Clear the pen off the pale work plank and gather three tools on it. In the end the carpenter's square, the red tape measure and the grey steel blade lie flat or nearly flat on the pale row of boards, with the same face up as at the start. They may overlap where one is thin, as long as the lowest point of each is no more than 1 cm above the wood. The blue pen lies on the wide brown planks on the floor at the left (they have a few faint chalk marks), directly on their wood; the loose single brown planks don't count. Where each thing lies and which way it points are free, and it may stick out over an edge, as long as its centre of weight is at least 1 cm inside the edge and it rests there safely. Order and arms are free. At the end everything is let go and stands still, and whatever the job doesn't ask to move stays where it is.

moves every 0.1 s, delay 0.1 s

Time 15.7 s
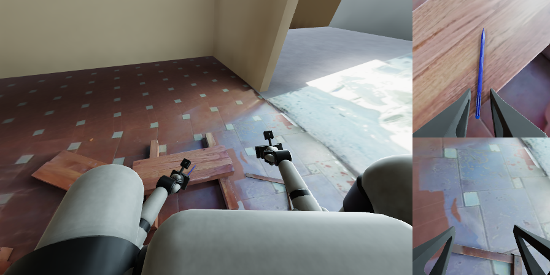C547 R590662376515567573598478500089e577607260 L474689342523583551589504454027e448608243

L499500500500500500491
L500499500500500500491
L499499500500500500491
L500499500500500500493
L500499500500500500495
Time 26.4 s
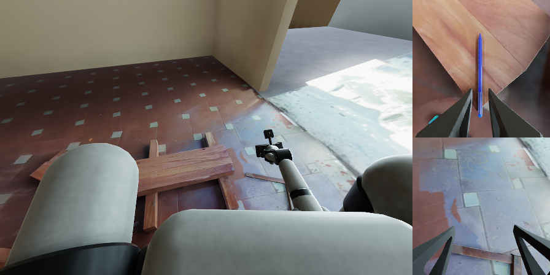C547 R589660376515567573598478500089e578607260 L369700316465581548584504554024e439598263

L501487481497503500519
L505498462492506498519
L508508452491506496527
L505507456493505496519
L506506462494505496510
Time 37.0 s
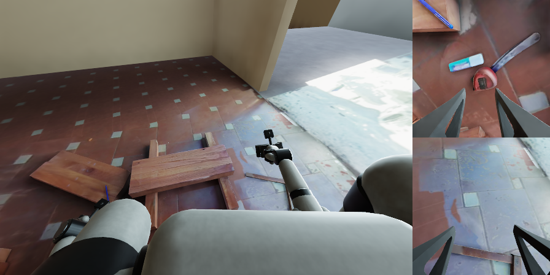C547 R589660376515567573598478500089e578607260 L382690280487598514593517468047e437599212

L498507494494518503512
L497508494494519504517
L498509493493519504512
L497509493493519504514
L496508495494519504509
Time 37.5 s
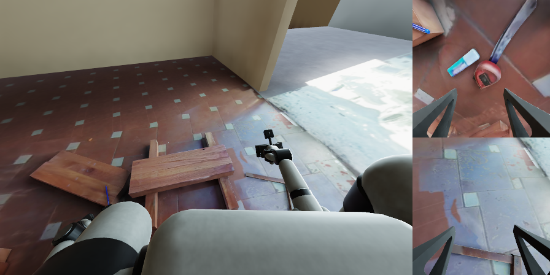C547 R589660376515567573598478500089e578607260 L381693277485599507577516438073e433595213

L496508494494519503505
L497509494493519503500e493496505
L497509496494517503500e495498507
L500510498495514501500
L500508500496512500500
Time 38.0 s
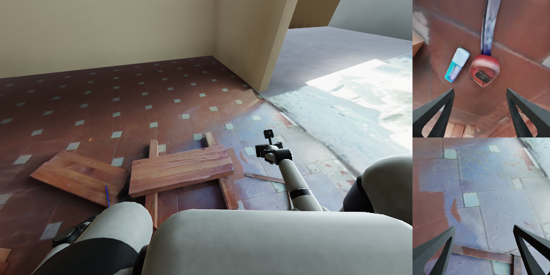C547 R589660376515567573598478500089e578607260 L380698274482598501554511416079e428592215

L497505502497510501500
L498506502498510501500
L500507502498509501500
L499504501499505501500
L500501503
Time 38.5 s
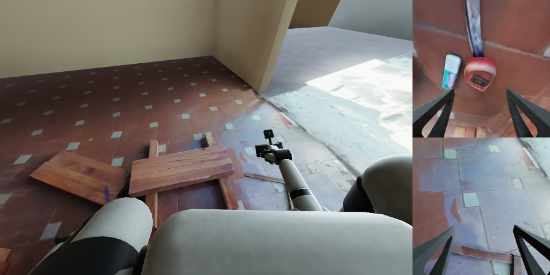C547 R589660376515567573598478500089e578607260 L380701273481598497541505409079e426591219

L499500503
hold
hold
hold
hold
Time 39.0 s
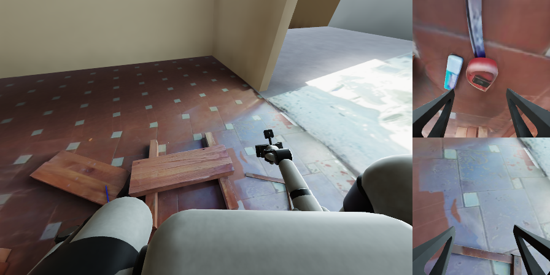C547 R589660376515567573598478500089e578607260 L379701273480598498540506408079e426591219

hold
hold
L500502499500503499500
L500502499499505498500
L499502498499506498500
L499502500500506499500
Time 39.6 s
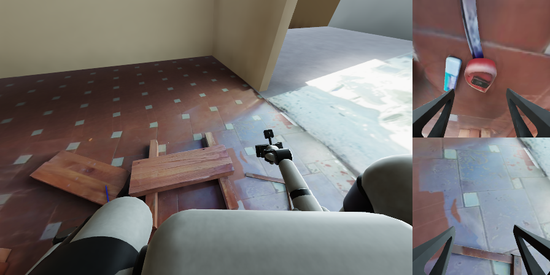C547 R589660376515567573598478500089e578607260 L380702273482598498535505406079e425591220

L498506499499506499500
L499509499499507498500
L498512501500506498500
L498514503501505498500
L501517505
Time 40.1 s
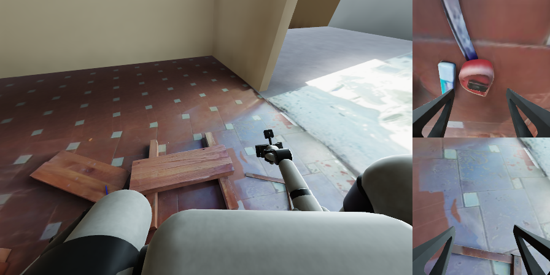C547 R589660376515567573598478500089e578607260 L378705271484599498524502403079e424590225

L502518505
L503516507
L503514507
L503508507501499500460
L504504506501499500460
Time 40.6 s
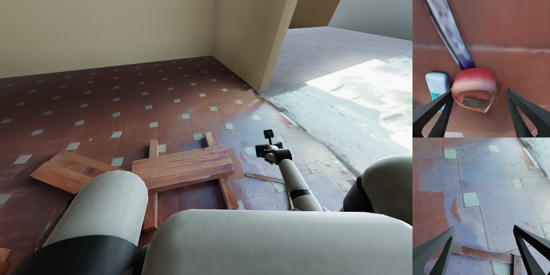C547 R589660376515567573598478500089e578607260 L378713271485599499522502402079e428595237

L503502503500500500460
L502502501500500500460
L503502501500499500460
L503502501500499500460
L502498501
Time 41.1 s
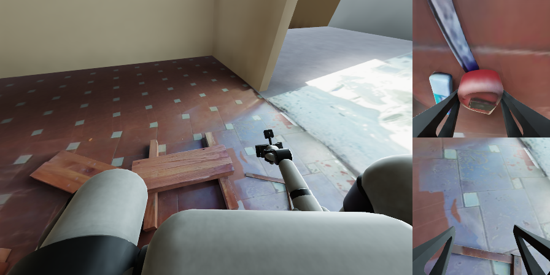C547 R589660376515567573598478500089e578607260 L378713273485599500522503402058e428595238

L501495498
L500490497
L495484496
L493480498
L494480497
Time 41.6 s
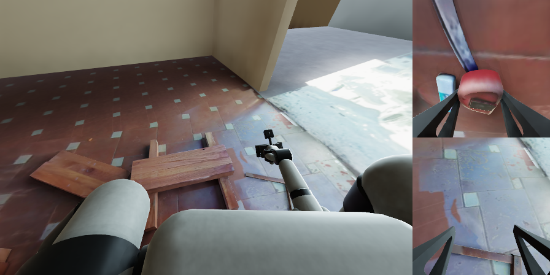C547 R589660376515567573598478500089e578607260 L380709273486599500522503403058e426593231

L496489497
L497497495
L498500498
L498500498
hold
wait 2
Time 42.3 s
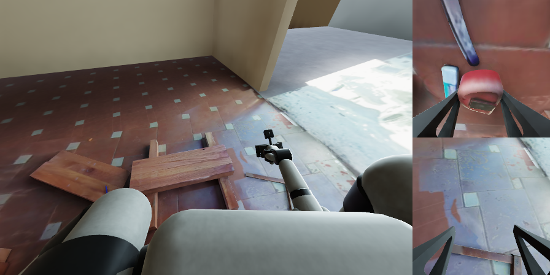C547 R589660376515567573598478500089e578607260 L379706273485599500522503402058e423590226

hold
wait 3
L497494504500500499490
L495487507
L494475523500500498490
L497469536
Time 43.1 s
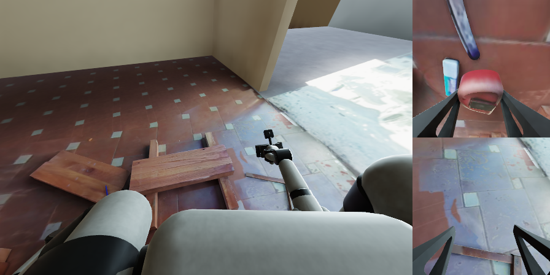C547 R589660376515567573598478500089e578607260 L378702273487599498524501403058e422588226

L500466547500501499490
L505468550499500499490
L509476546
L509481542
L512485535
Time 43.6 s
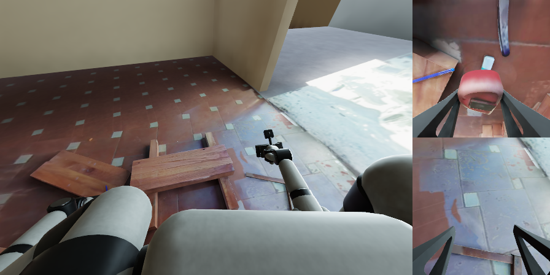C547 R589660376515567573598478500089e578607260 L378687294488599497525500403058e418584231

L510492522
L511492525500500500490
L514493527
L519489537
L511490529
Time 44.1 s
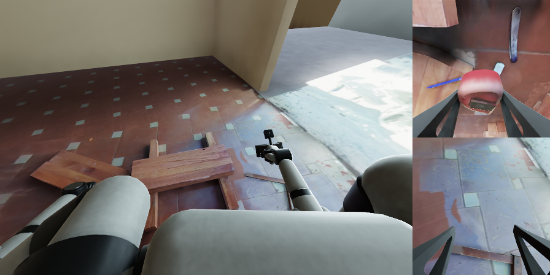C547 R589660376515567573598478500089e578607260 L384682306489599494526497403058e418584237

L513492528502500500490
L518496528
L524496534
L515495526
L514497525501499501490
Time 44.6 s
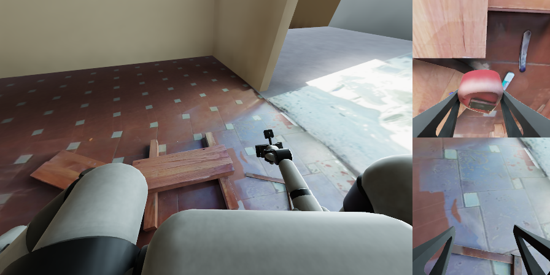C547 R589660376515567573598478500089e578607260 L392679320489599496526499403058e420586245

L519501525
L529502532
L520500523
L514502518502499501490
L514507515502499502490
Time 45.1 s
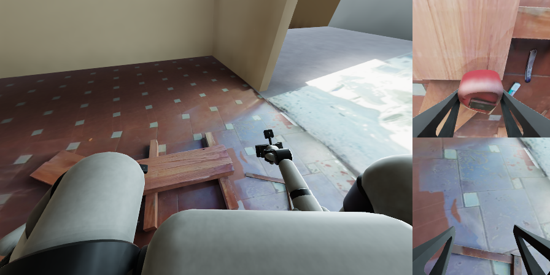C547 R589660376515567573598478500089e578607260 L401679331488599496527499404058e425589252

L520509516
L519508514
L511504513502500501490
L508502513503500502490
L506504509
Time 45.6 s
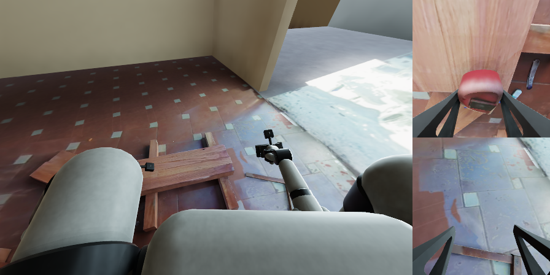C547 R589660376515567573598478500089e578607260 L407682335487599496529500404058e429591256

L507506506
L506507505
L505506506
L506506507
L505504506
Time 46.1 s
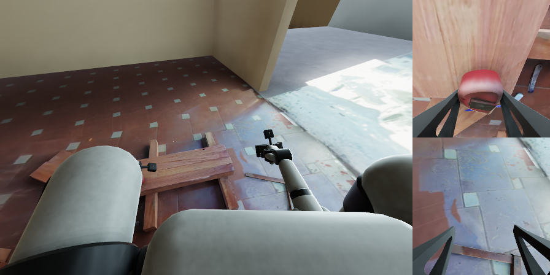C547 R589660376515567573598478500089e578607260 L409685336486599497529501404058e431593258

L504501505
L502499505
L502500505
L502501504
L502500505
L502500504
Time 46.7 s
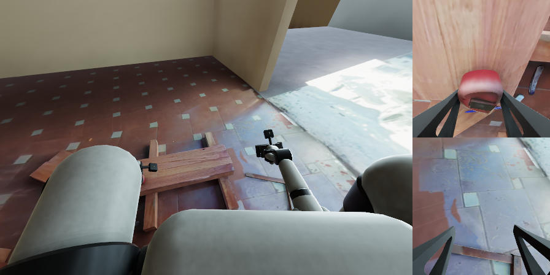C547 R589660376515567573598478500089e578607260 L409685337486599498529502404058e432593259

L501500503
hold
hold
hold
hold
L501501500500500500526
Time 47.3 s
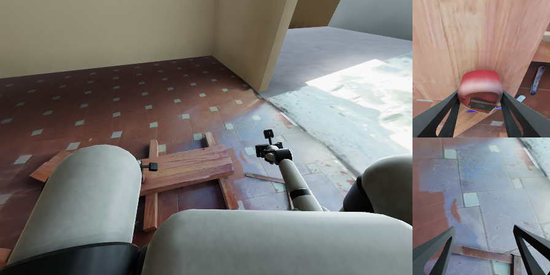C547 R589660376515567573598478500089e578607260 L409685337485599498529503404058e432593259

L501501500500500500526
L500501500500500500523
L500501499500500500505
hold
L500502499
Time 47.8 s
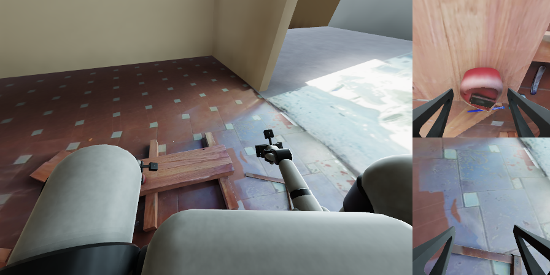C547 R589660376515567573598478500089e578607260 L409685338485599499529503404082e431593259

hold
L501494499
L501487499
L499470499
L497459496
L485475486500497500492
L476499474500496498492
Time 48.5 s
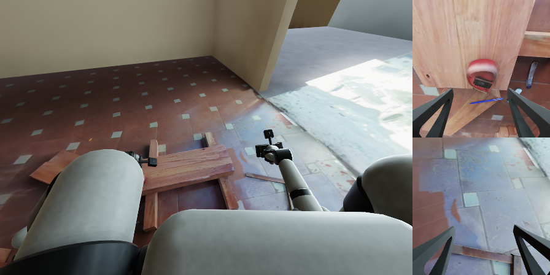C547 R589660376515567573598478500089e578607260 L410673339486599500528504404081e426590253

L476515463498496497495
L482518465498498497493
L482516469499498498493
L483514471500498498500
L484517469500498498494
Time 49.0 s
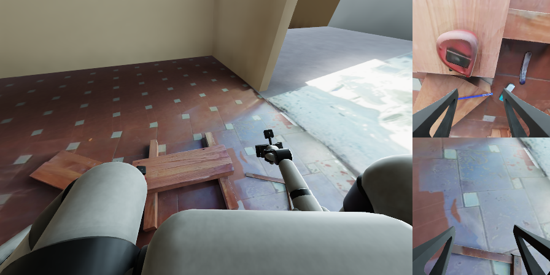C547 R589660376515567573598478500089e578607260 L400677325490600500533503406067e423589244

L487521466499498498494
L489521467499497498500e497499487
L491520469499497498494e498499488
L492521469499498498494
L494522470499498497500
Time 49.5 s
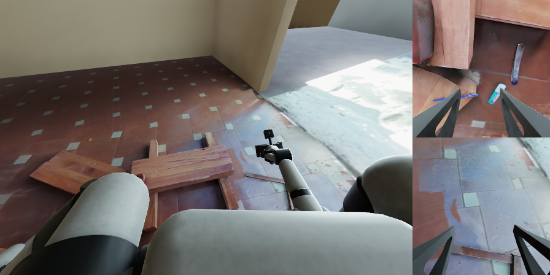C547 R589660376515567573598478500089e578607260 L395687310494600499536501407058e422589237

L497524469499497497500
L500523472500497498500
L503524473500497498500
L505525474500497498500
L507524478
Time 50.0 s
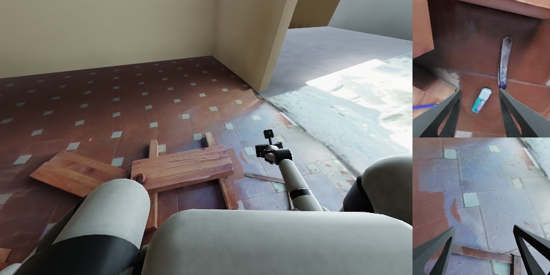C547 R589660376515567573598478500089e578607260 L394698296497600499540500408056e424591232

L508521482500499498500
L507518484
L503511490
L504509494500499500500
L505510494
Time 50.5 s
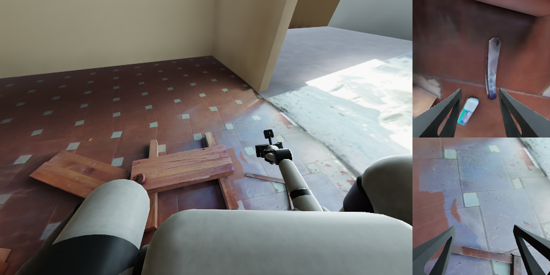C547 R589660376515567573598478500089e578607260 L396705290499600499541500409056e427594231

L505510493
L504508495500499499500
L502507497
L502507496
L504507498
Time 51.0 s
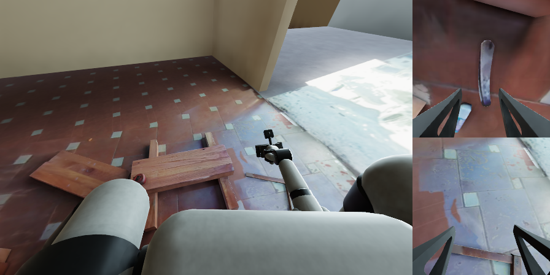C547 R589660376515567573598478500089e578607260 L398709287500600499543499409056e428596231

L502506498
L502503499
L500501501
hold
hold
hold
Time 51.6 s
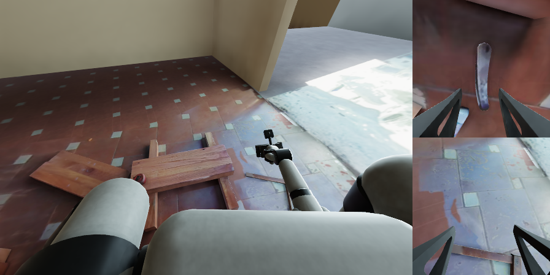C547 R589660376515567573598478500089e578607260 L399711286500600499542499409056e429597231

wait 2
L500502500
L501504500500499500500
L500506500
L500508501
L500505501
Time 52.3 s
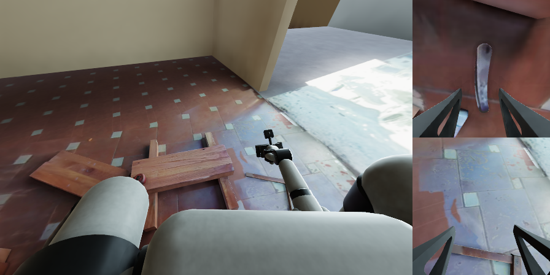C547 R589660376515567573598478500089e578607260 L399713286500600498543499410056e430597232

L501503502
L500503502
L500504501
L500503501
L501503501
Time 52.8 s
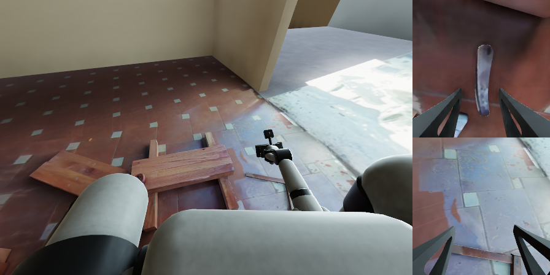C547 R589660376515567573598478500089e578607260 L399714286500600499543499410056e431598235

L501503501
L500503500
L500502500
L500502500
L500502501
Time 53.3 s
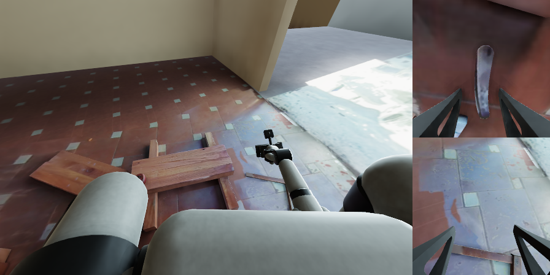C547 R589660376515567573598478500089e578607260 L399715286500600499543499410056e431599236

L500503500
L500503501
L501503501
L500502501
L500502499
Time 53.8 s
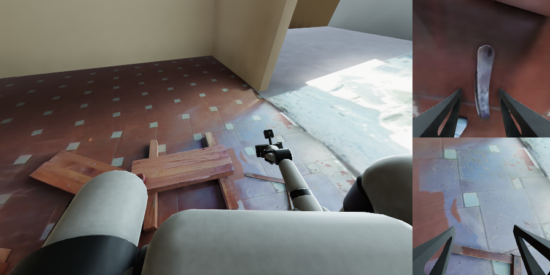C547 R589660376515567573598478500089e578607260 L399716286500600499543499410056e432599237

L500500500
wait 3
L500501500
L499503500
L499502500
L500502500
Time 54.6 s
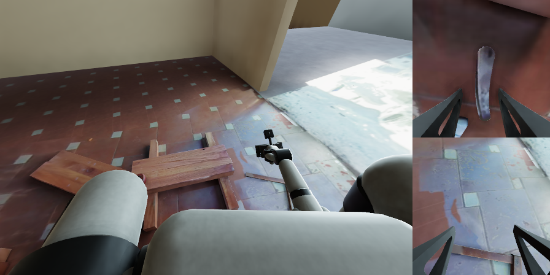C547 R589660376515567573598478500089e578607260 L399716286500600499543499410054e432599237

L500501499
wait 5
L500502499
L500502499
hold
hold
L501502500
hold
L501502499
L501502499
L501502499
hold
L501502500500500500495
L501502500500501500495
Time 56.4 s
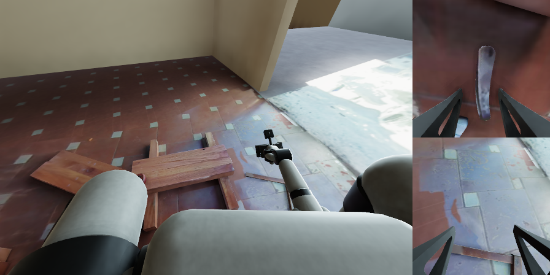C547 R589660376515567573598478500089e578607260 L399716286500600499543499410054e432599237

L501502499500500500491
L501502499500500499491
L501501499500500499491
L501501498499500500491
L501501498499500500491
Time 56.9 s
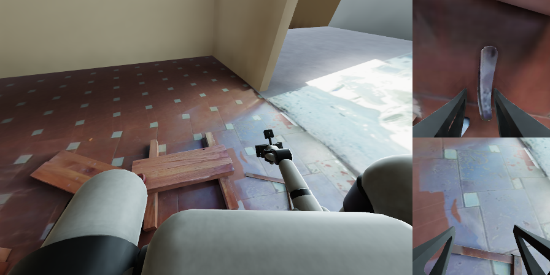C547 R589660376515567573598478500089e578607260 L399716287499600500543500410040e432599238

L500502497499500500491
L500502498499500500491
L501501499500500500491
L501501499500500500491
L501501498500500499491
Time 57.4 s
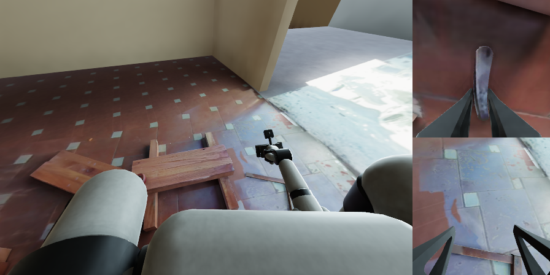C547 R589660376515567573598478500089e578607260 L399716287499600500543500410022e432599238

L500501498499500500491
L500501499500500500495
L501501499500500500495
L501499499500500500495
L500498499500500500505
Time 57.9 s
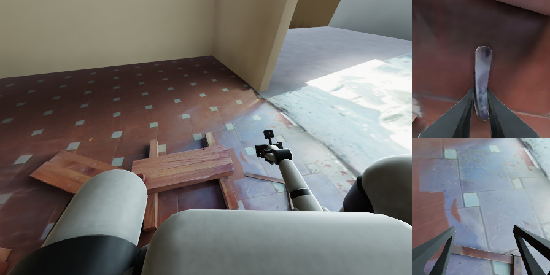C547 R589660376515567573598478500089e578607260 L399716287499600500543500410021e432599237

L499494500
L498490502
L496486504
L491482507
L492481508
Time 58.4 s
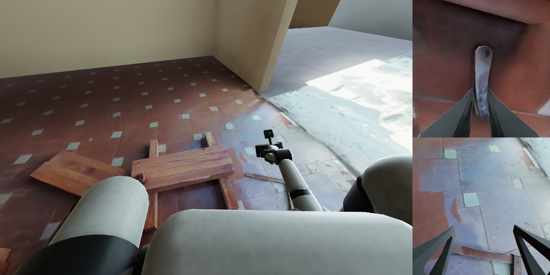C547 R589660376515567573598478500089e578607260 L401714284501600498543498410021e430598232

L495482506
L495489505
L494494505
L495496507
L495496507
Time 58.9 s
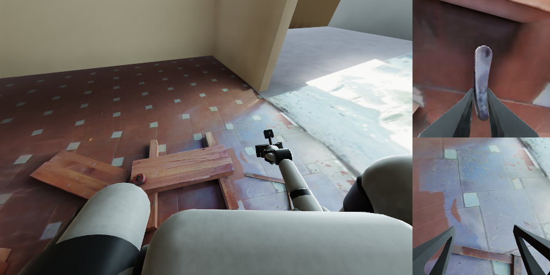C547 R589660376515567573598478500089e578607260 L401709284501600498543498410021e428595228

L495496509
L495496509
L495497507
L496497506
L498498504
L499500502
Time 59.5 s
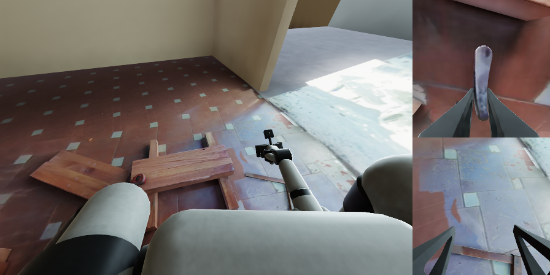C547 R589660376515567573598478500089e578607260 L400708285500600499543499410021e428595228

hold
hold
hold
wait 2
L502494501498500498500
L504486502497500495500
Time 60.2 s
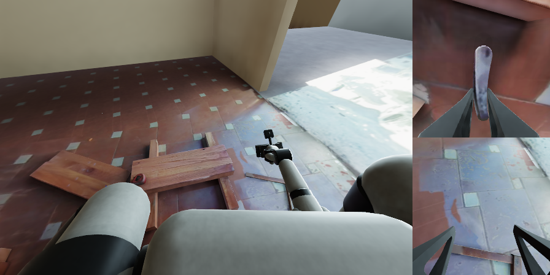C547 R589660376515567573598478500089e578607260 L400708286500600499543499410021e427595228

L511473513496499494500
L517465520494499495500
L528466529495499495500
L529469533496499497500
L527477531
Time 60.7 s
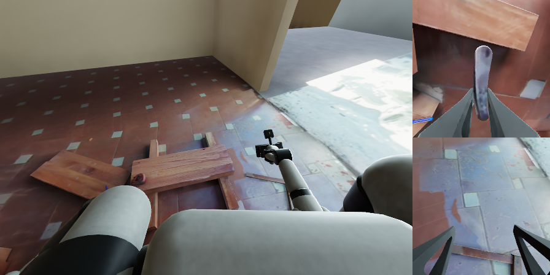C547 R589660376515567573598478500089e578607260 L408693295509599491545488412021e424591228

L524482530499500500500
L521485526
L515490518
L515492520500499500500
L518493522
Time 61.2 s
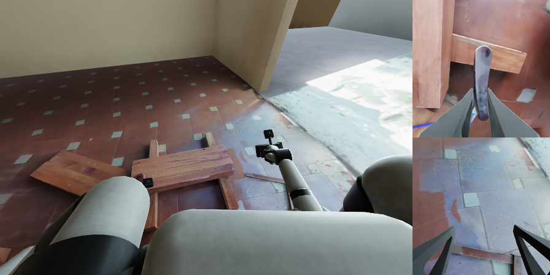C547 R589660376515567573598478500089e578607260 L418685307510599490545487412021e423591234

L524491528499499500500
L513492521
L514493523501499501500
L517496523500498502500
L525496529
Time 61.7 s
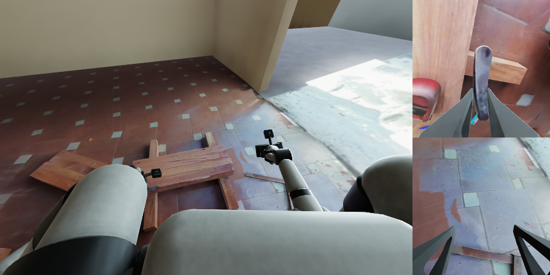C547 R589660376515567573598478500089e578607260 L427682319508599489548487413021e426593243

L514495521
L512498522501498502500
L516502524501498503500
L526502530501499502500
L516500523
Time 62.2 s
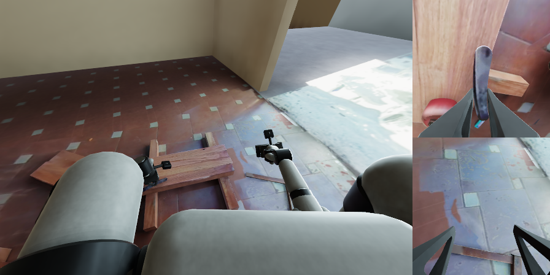C547 R589660376515567573598478500089e578607260 L435681329506599490550489414021e431595253

L510503521503499501500
L508509517504499503500
L510510518504499503500
L513508516503500501500
L507505514503499502500
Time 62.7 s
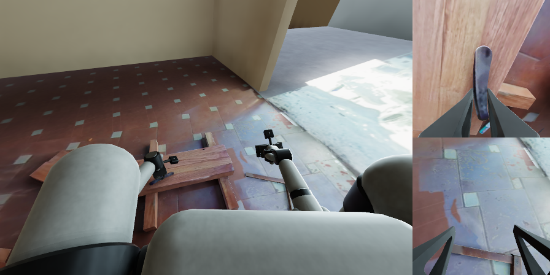C547 R589660376515567573598478500089e578607260 L442684340503600495552494415021e439597261

L505504511503500502500
L505506507
L502507505
L501507506
L501506507502500501500
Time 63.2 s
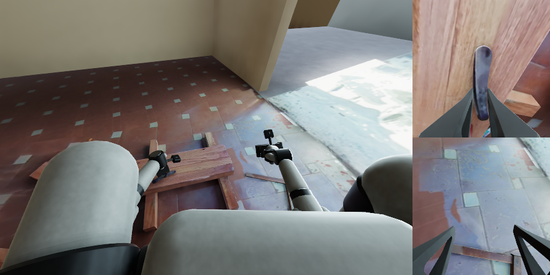C547 R589660376515567573598478500089e578607260 L444686344501600497552497415021e443598265

L501506507
L501505504
L499501503
L498499503
L498499503
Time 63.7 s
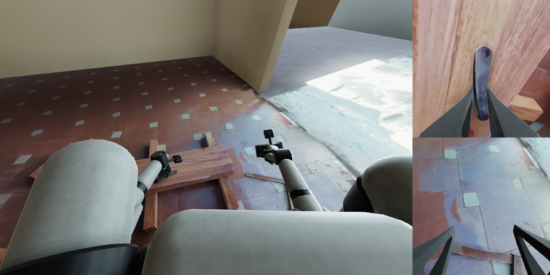C547 R589660376515567573598478500089e578607260 L445688345501600498553498415021e445599266

L498500503
L498500503
hold
hold
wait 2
L500501500500500500520
